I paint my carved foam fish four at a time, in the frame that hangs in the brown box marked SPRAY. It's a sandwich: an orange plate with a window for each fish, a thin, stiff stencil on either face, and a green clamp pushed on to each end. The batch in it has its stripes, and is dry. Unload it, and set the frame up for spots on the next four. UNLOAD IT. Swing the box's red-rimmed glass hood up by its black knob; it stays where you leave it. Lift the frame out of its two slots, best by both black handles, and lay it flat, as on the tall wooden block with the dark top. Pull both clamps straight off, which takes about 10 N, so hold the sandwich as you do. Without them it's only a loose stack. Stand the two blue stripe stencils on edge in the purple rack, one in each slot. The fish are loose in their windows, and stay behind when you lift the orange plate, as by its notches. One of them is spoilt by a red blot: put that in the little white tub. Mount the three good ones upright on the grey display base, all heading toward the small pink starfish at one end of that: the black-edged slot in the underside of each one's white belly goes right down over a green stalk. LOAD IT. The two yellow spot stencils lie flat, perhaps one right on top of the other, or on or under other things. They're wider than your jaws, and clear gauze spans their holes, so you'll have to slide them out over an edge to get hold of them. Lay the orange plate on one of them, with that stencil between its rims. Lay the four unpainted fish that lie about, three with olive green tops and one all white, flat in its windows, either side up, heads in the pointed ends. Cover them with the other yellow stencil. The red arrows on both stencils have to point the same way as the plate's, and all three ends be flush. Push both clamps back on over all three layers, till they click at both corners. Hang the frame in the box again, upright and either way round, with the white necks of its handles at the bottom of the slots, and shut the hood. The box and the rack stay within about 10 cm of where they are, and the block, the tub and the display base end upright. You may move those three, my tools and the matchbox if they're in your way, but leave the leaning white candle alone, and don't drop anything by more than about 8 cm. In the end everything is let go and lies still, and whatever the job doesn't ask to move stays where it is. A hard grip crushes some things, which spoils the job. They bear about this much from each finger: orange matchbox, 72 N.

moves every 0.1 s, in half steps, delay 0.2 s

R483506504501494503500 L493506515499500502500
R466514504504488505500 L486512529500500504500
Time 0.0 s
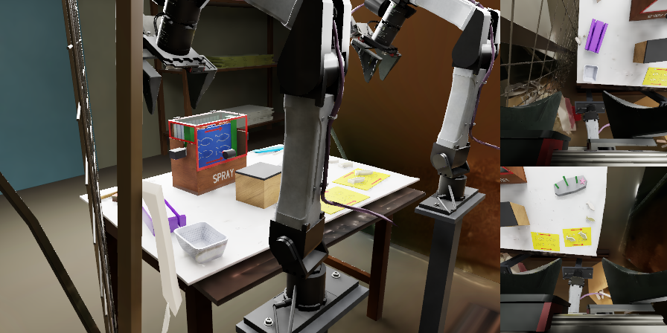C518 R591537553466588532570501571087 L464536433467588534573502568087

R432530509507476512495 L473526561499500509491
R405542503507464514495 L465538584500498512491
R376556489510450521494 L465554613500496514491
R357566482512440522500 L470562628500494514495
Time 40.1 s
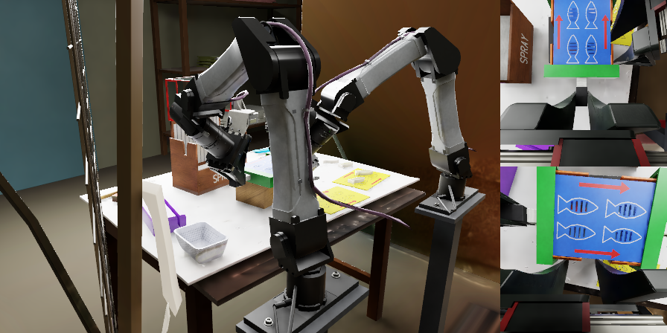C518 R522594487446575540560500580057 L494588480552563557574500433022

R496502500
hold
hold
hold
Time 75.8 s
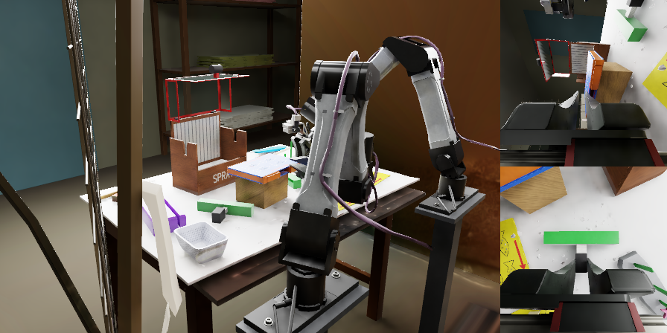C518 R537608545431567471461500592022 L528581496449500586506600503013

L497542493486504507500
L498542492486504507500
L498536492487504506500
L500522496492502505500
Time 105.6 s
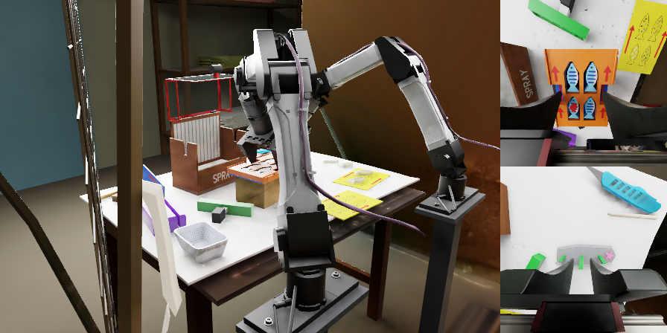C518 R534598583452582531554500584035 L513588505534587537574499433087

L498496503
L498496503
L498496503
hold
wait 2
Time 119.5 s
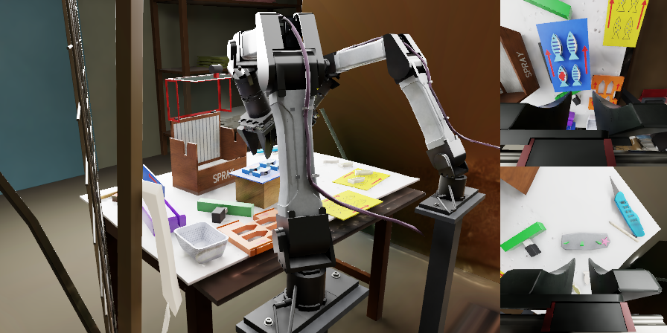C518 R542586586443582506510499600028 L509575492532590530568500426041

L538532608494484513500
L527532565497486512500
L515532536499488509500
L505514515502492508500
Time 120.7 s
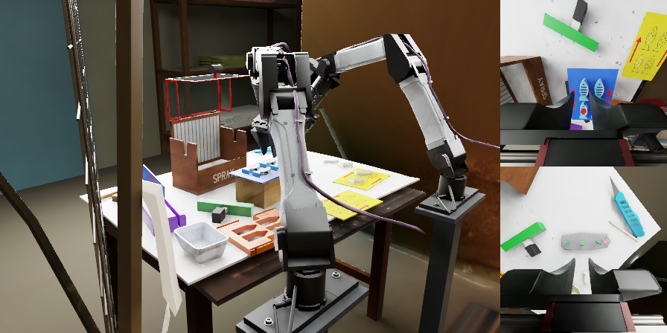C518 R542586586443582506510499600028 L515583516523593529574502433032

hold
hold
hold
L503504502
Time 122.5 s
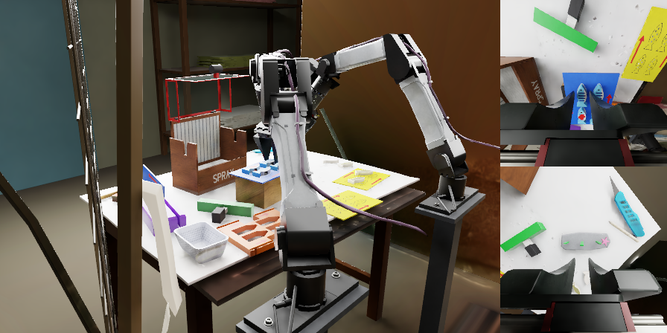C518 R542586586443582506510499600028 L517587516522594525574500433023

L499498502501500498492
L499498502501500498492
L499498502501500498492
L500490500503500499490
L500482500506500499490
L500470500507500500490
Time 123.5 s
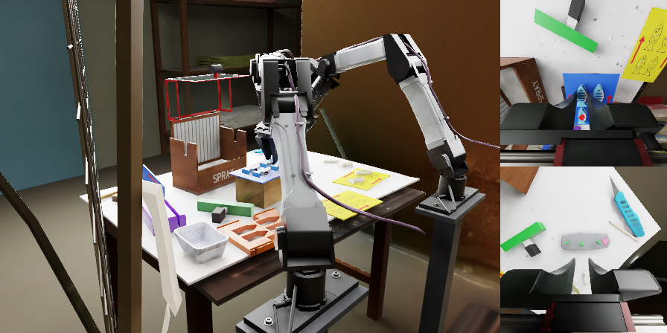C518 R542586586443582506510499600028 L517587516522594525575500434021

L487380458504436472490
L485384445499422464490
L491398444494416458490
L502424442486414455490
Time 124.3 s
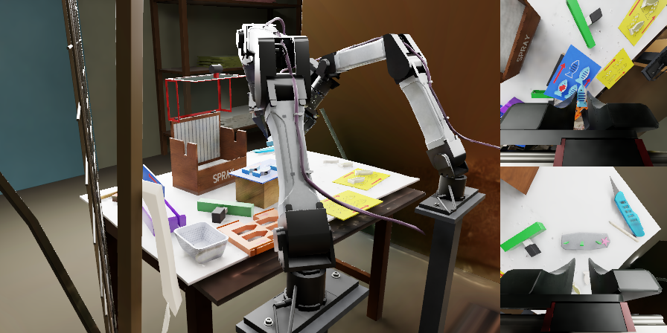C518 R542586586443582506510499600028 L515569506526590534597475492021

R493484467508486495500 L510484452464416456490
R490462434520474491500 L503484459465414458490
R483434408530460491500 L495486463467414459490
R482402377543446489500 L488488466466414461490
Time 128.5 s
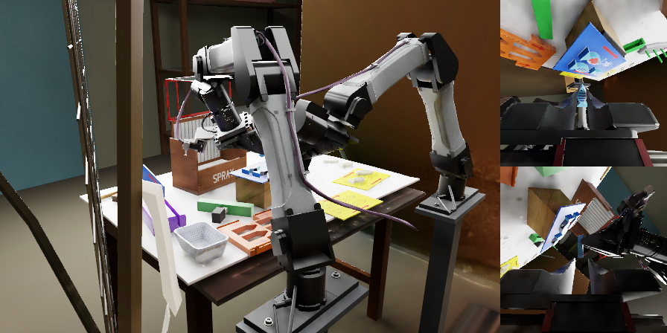C518 R515568486439541568432429482028 L508575491541588523496476597020

R492524509500494493500
R492528512501496491500
R496528514502496489500 L506500502
R496528514501496491500 L506500502
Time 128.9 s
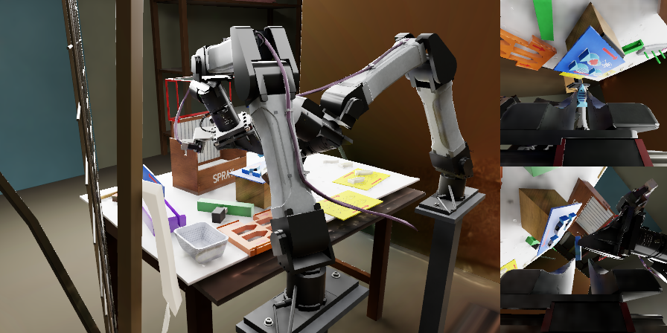C518 R513568487438541567433428482028 L507575491540588524495476597020

R496528509501496491500
R500526507501496491500
R502524504503496492500
R504522500503496492500
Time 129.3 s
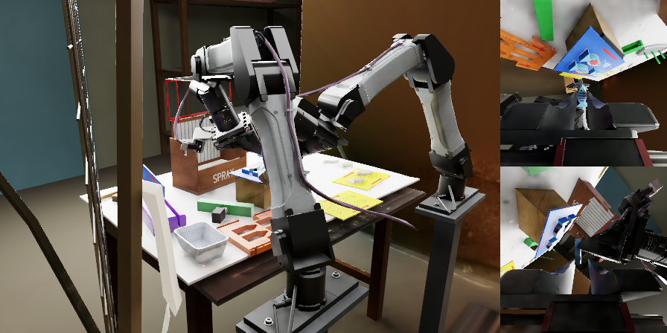C518 R512569489439541567432429482028 L507575491540588524495476597020

R506524499501496491500
R507522500500496493500
R506522499500496493500
R504518500502496494500
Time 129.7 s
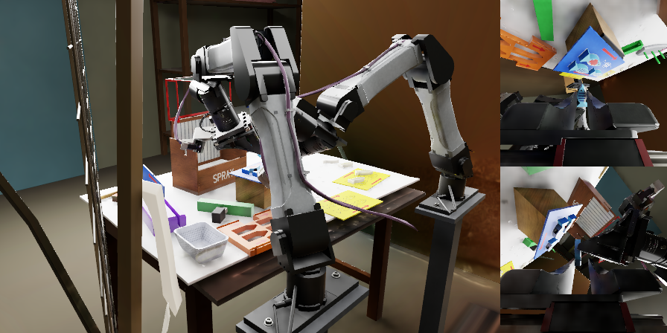C518 R512569489439541567432429481028 L507575491540588524495476597020

R503508499
R503504499
hold
hold
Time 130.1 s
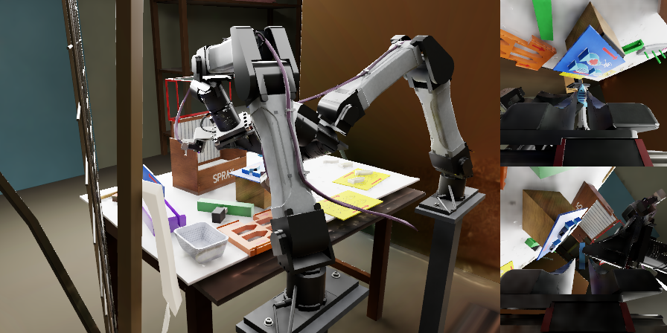C518 R512572490439543567430432480028 L507575491540588524496476597020

R500498500499500502478
R500496500499500502478
R500496500499502502489
hold
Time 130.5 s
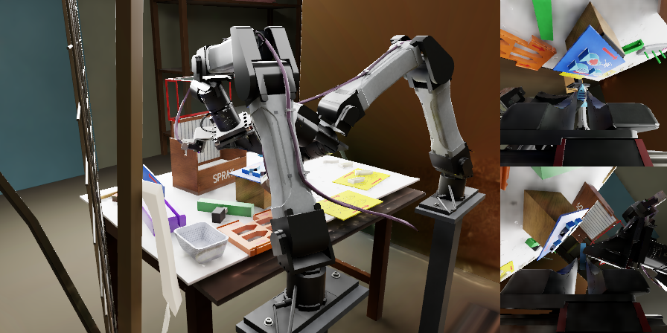C518 R512572489439542567430431479011 L507575491540588524496476597020

hold
hold
hold
hold
L497500501500500500517
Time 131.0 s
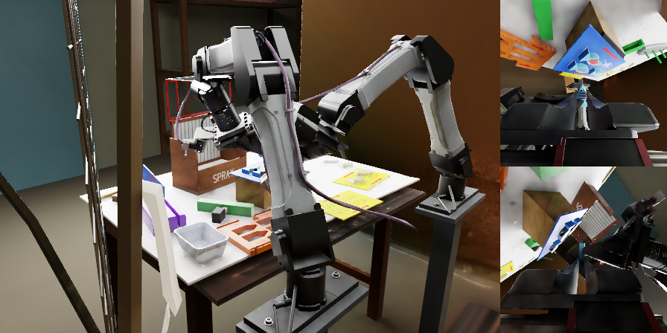C518 R512572489439543567430432480011 L507575491540588524496476597020

L497500501500500500517
L497500501500500500513
R497496498
R497496498
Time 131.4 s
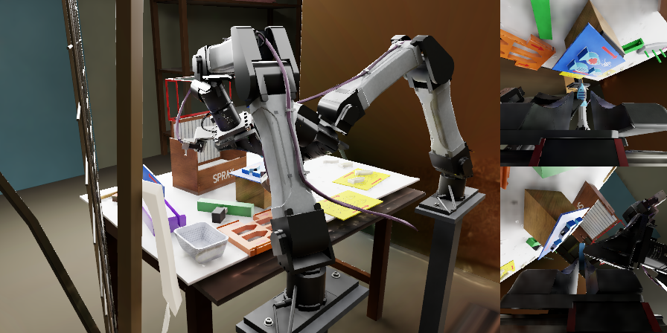C518 R513572490440543567430432480011 L507575492540588524496476597036

R496496500
R497496498 L497496498
R497498498 L493490496
L491484496
L486486496
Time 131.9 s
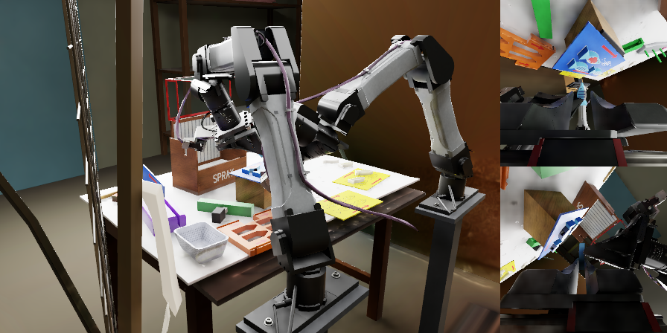C518 R513572490439543567430431481011 L508573491541588524496476597036

L483488496
L482492495
L483494496
L486494496
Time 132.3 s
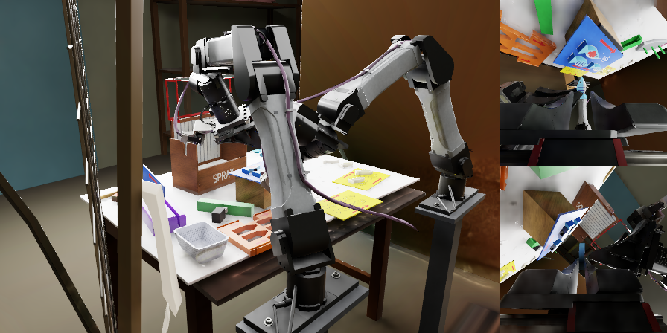C518 R513572489439543567430431481011 L507569491540588524497475597036

L486494496
L488496497
L488502500
L490506501
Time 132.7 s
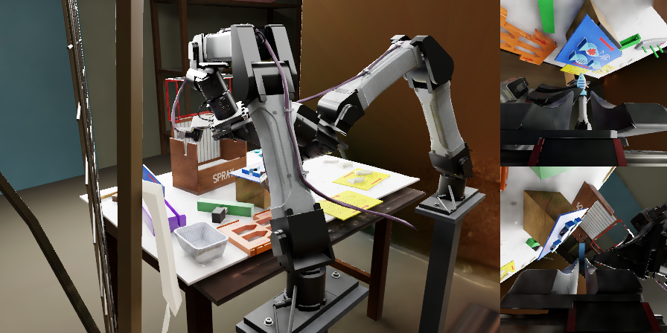C518 R512572489439543567430431480011 L506567490540588524497475597036

L491508499
L491508499
L491508499
L494506498
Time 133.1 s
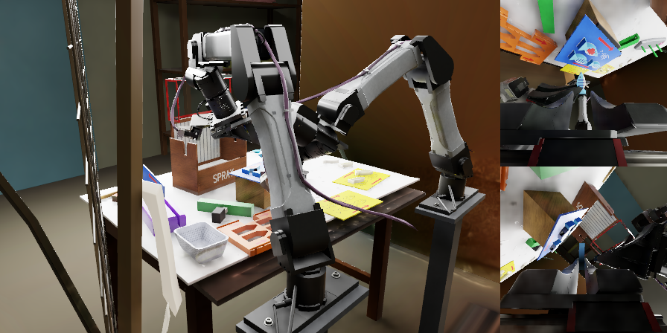C518 R512572489439543567430431480011 L505567490540588524497475597036

L498504499
hold
hold
R511490486
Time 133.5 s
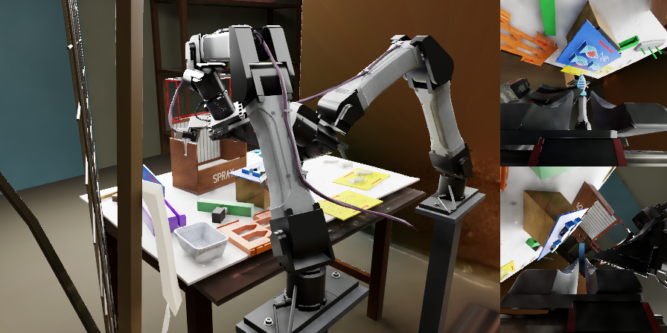C518 R512572489439543567430431480011 L504568490540588524497476597036

R523482472
R551476488494504498490
R571470501486508500490
R596470557474522500490
R613472602464532501490
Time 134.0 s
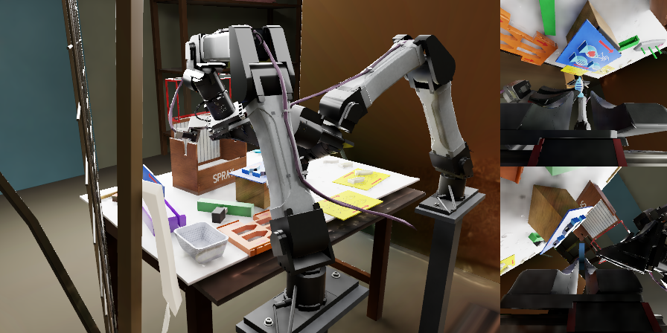C518 R518572488443546569424438479011 L504568490541588524497476597036

R614492629451548509490
R607510640444562516490
R587522623441572529490 L507500500502504501500
R573526604443576537490 L512496500504508500500
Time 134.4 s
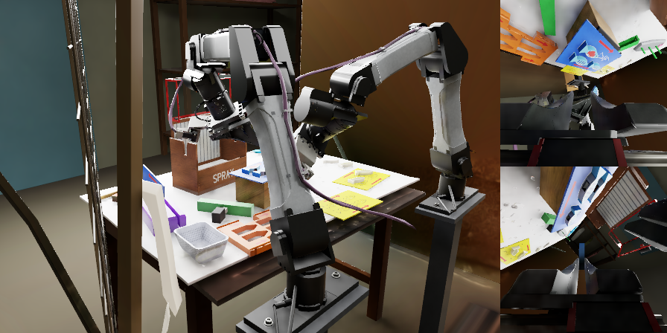C518 R534566507458557571424436507011 L504568490541588524497476597036

R555524588446578546490 L517496499506512502500
R543516580449580553490 L521494501508514503500
R530504574454580561490 L527492503512520503500
R523500572457582563490 L534490506516526505500
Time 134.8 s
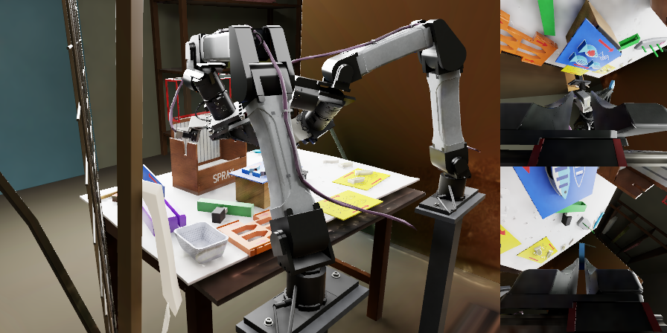C518 R543571526477568569448431550011 L505568490541588524499474597036

R518500571462582563490 L541488507520532506500
R514502571466582564490 L543486507522534507500
R509508570470582561490 L541488507522538510500
R504514572471582560490 L538490508526542512500
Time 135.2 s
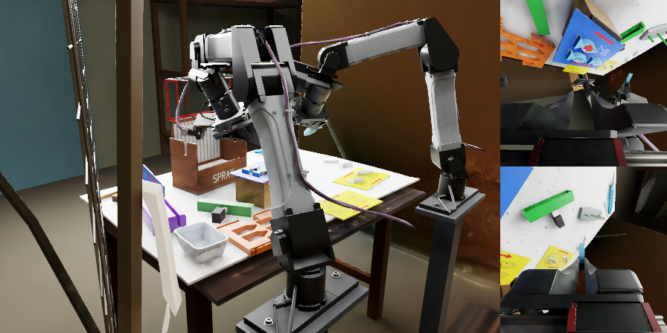C518 R546569541484573566498433574011 L508567491543587524512468594036

R498516577474584562490 L534490510529546514500
R496514581480584564490 L533490512531546515500
R487514587487584565490 L529492514531546518500
R480512594492584568490 L525494516531548518500
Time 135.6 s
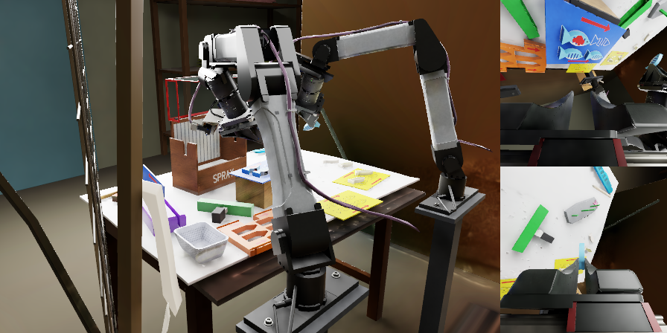C518 R546570554490575565542444571011 L513568491544587524529461588036

R467518603499582568490 L524496515530548520500
R460522610506582568490 L519498519532548521500
R442534615517578566490 L516500523531546522500
R432540620527578565490 L514504523531546522500
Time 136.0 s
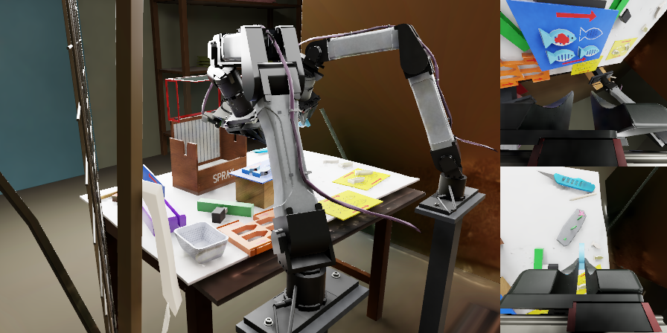C518 R542572572493573568583466544011 L516568492544586525549453573036

R448548607528570556490 L513506525530546524500
R469550592527564551490 L510510525529546526500
R505542558517544532490 L509510527529546526500
R528534530510528521490 L508510529529546526500
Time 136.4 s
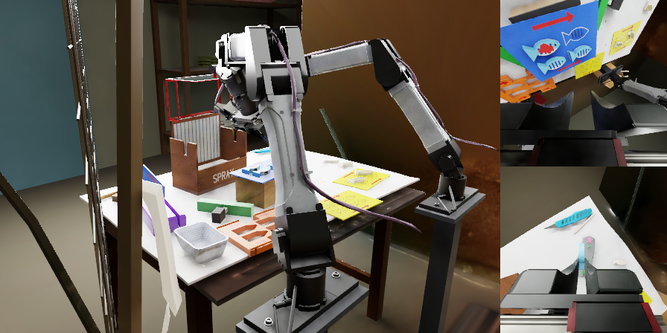C518 R529582593499560580600495504011 L519570494543586527569449551036

R533522507505516508490 L506510528529546526500
R531514496499508502490 L508510529529546526500
R518486498502506504490 L507508530528546527496
R517484499502504504490 L505506532528546527500
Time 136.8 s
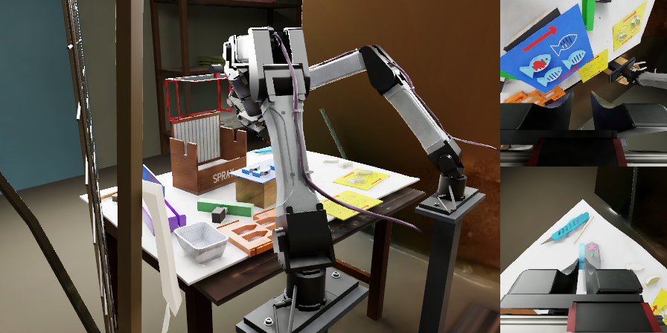C518 R531588597504557582600502494011 L520572497542586528582451529036

R518484498 L506506535529546528500
R517484496 L506506535530546527500
R513480499 L505506532528546527500
R508478503 L505506532525546528500
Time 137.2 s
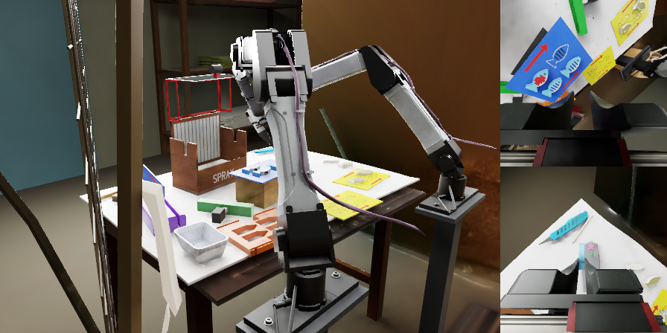C518 R532589596504557582600502494011 L521574500540587529590457507033

R506486502 L506508535526546529500
L507506538526548529500
R501506498 L506504535526548529500
R499506497 L504506534524546530500
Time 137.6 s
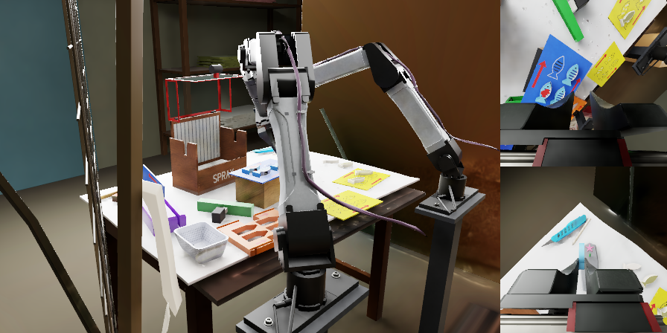C518 R533586597504555583600505492011 L522576503537588530593466483033

R498504499 L503506533523546531500
R498504499 L503504533523546531500
R498504499 L501504532520542532500
R498504499 L499502528517538530500
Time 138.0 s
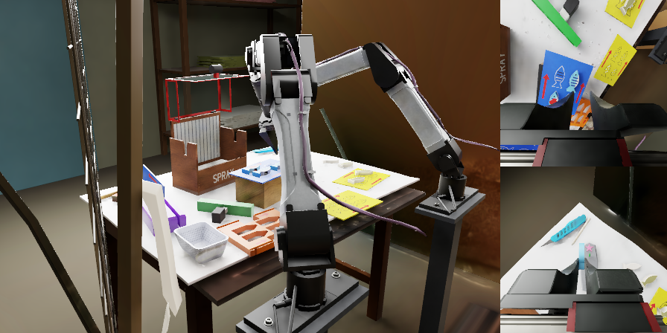C518 R533586597504556583600504492011 L523578505534589529589479460033

R498504499 L497502527515534529500
R498504499 L496504524513532528500
L497506519511526524500
R498504499 L501508517509520520500
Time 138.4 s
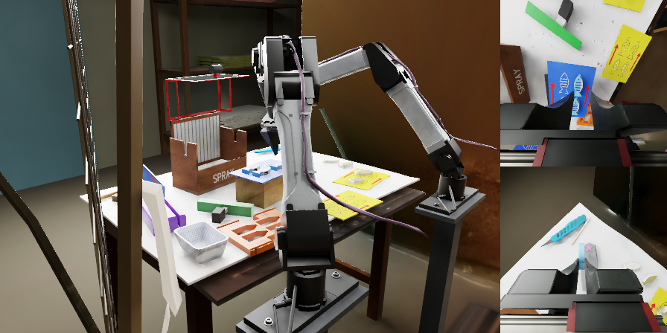C518 R533586597504556583600504492011 L523580507529591528582491443033

R498504499 L502510516509516515500
R498504499 L503514514506512513500
L503514507502510511500
L506508506502506508500
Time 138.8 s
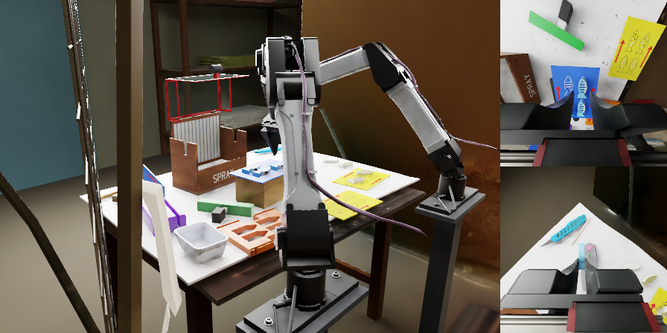C518 R533586597504556583600504492011 L522582509525592529576499435033

L507508504503504507500
L507508504501504506500
L508506503501504506500
L509500504501504506500
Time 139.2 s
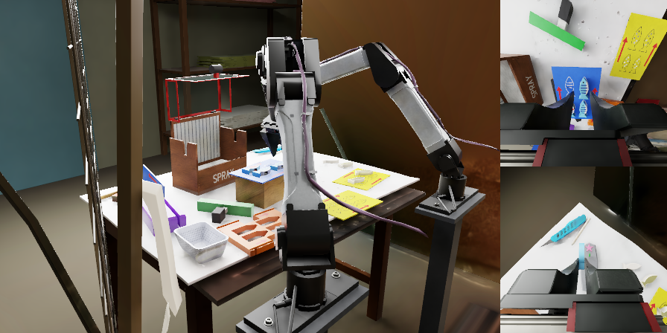C518 R533586597504556583600504492011 L521582509525592529575501434033

L507500504
L502500504
L498500503
hold
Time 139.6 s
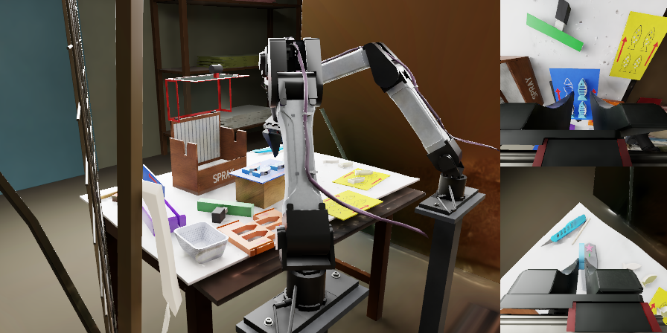C518 R533586597504556583600504492011 L523583509523593529574502433033

hold
hold
hold
L501498503
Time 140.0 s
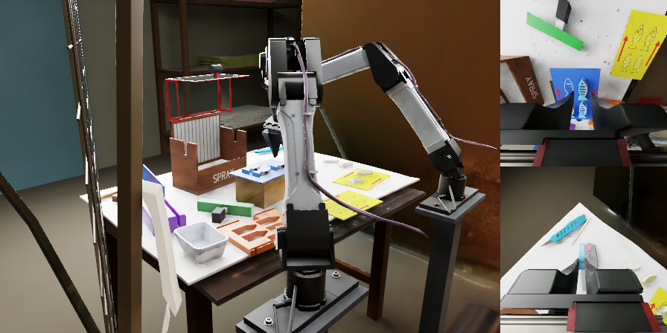C518 R533586597504556583600504492011 L522583509523593528574503433033

L501496503
L501496503
R502502501 L502500504
R504504500 L502502504
R506504502 L502504504
R507504500 L504508500498500499500
R512506500 L504512500
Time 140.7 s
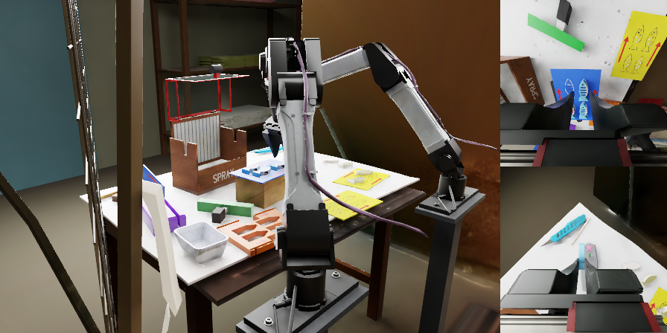C518 R533586597504556583600504492011 L522583510523593529574503433033

R513506501498500499490 L506514499496498500500
R518504502 L506514499
R518500505 L506514499496498500500
R518500505 L504512498
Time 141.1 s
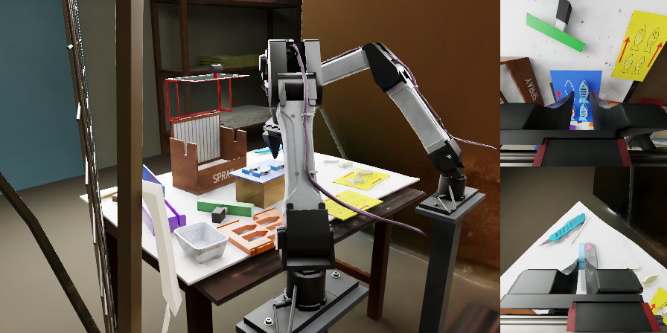C518 R533587596504556583600504492011 L523585510523593528574502432033

R517496504500500500490 L503512499496498500500
R515494503 L504510498
R515492503 L503508499
R514490504500500500490 L504504498
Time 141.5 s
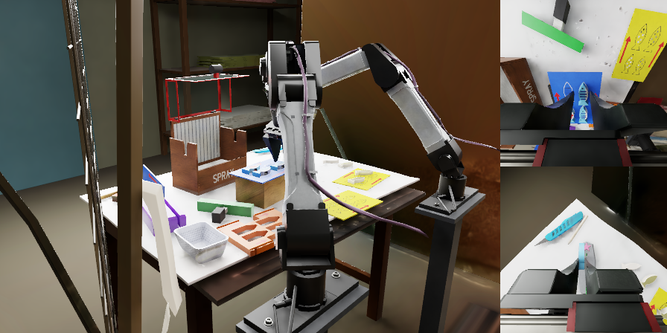C518 R535590596505557582600502492011 L523587511523594527574501432033

R514488504 L504502498
R512488503 L504502498
R512490503 L502502497
R511490502 L502502497
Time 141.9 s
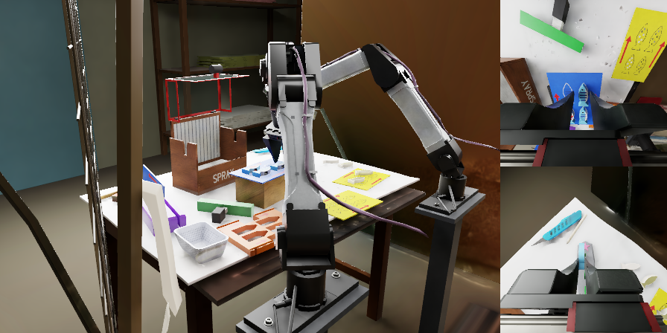C518 R536591597506557582600502492011 L523587511523594526574501432033

R511488502 L502502497
R509486504 L502502497
R509486504
R509484504
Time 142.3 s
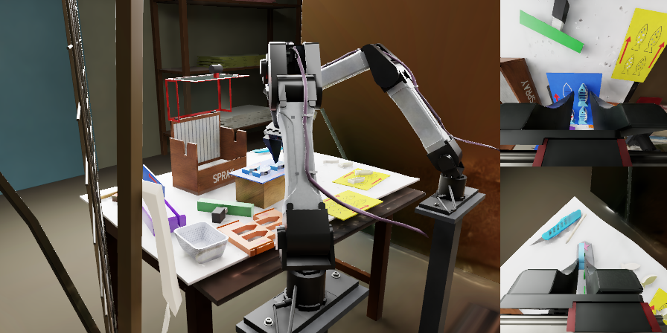C518 R536591597506557582600502492011 L523587510523594526574501433033

R508482503
R503480502
R500480500
R500486500
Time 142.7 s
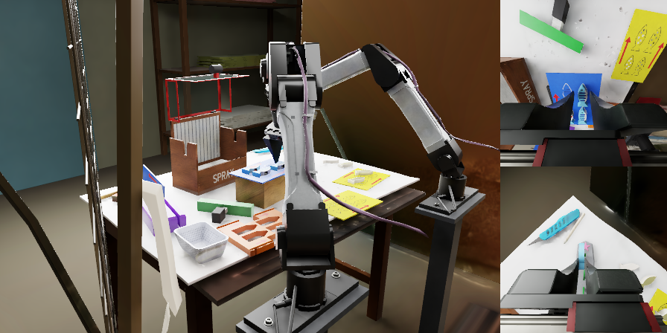C518 R537591597506558582600501492011 L523587510523594526574501433033

R500494500
hold
hold
hold
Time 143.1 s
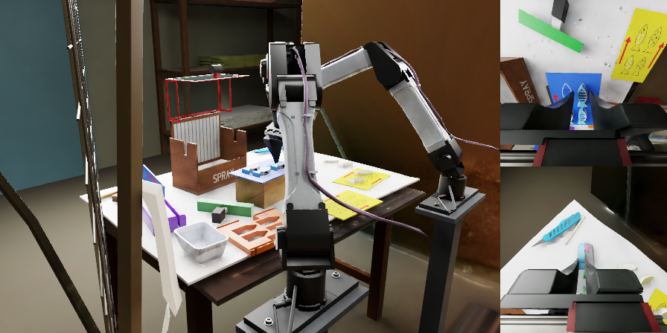C518 R537589597505557582600503492011 L523587510523594526574501433033

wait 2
R503502499
R504502500
R507502500
R506498502
R504496500
R502492501
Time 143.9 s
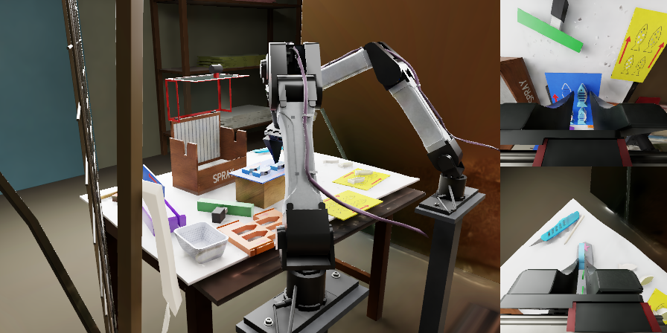C518 R538590597506557582600502492011 L523588510523594526574501433033

R500492500
R499492502
R499494502
R499494502
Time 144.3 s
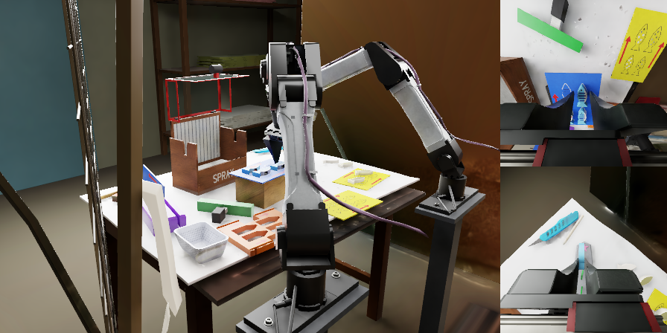C518 R538590597506557582600502492011 L523588510523594526574501433033

R500496500
hold
hold
hold
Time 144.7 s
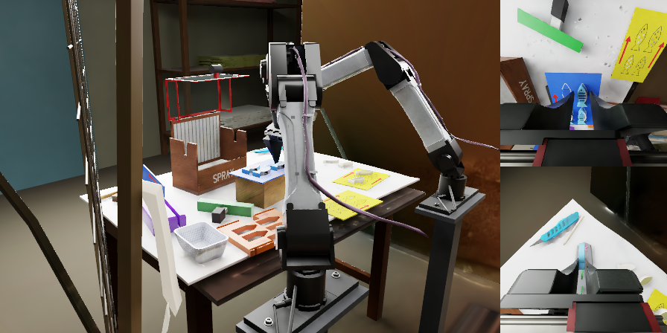C518 R538590597505557582600502492011 L523588510523594526574501433033

hold
hold
R502500501
R502500501
R504500500
R504500500
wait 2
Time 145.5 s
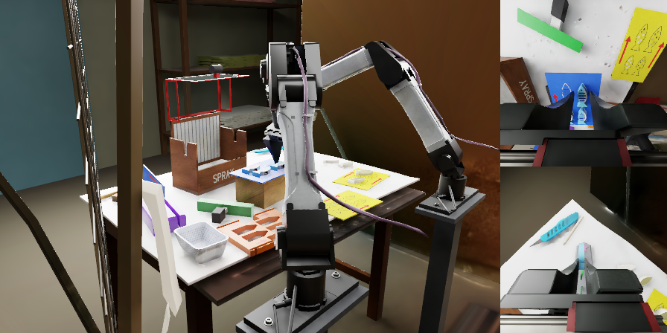C518 R539590597506557582600502492011 L523588510523594526574501433033

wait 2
R500502500
R500506500498500499490
R501512498
R501516498498500496490
